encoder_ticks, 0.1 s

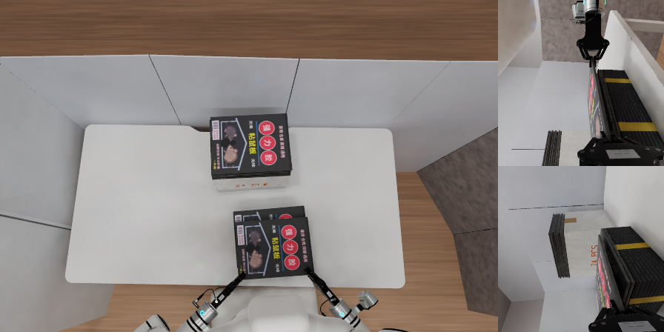R joints -17 107 -158 -34 18 -86 89, 162 -127 108, 77 63 -4, -5 -1 -100, 7. L joints -4 -114 48 -35 -89 -103 286, 151 84 107, 70 -72 -3, -5 -1 -100, 7. Camera 184 62 1372, 26 0 -97, -2 -100 0
1852,3270,250,1656,2256,1067,3065,7,1999,753,2595,1651,1040,872,5304,7

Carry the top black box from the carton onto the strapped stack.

1869,3309,255,1740,2259,1025,3076,0,2034,727,2595,1734,1038,875,5263,0
